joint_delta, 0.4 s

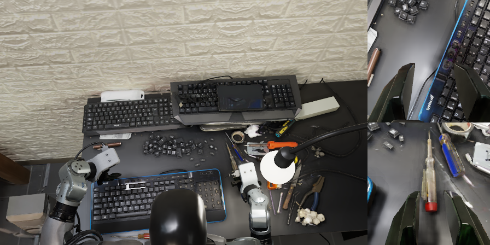R joints -10 -16 -15 -44 9 72 25, 285 -188 28, 81 19 -56, 22 -98 -2, 24. L joints -31 91 2 -13 -37 45 -70, 271 220 126, 32 -48 -81, -89 -44 -10, 41. Camera -49 -10 1014, 48 1 -88, -2 -100 -2

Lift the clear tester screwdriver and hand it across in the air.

R495501504498496500499499 L498504512503496501501499
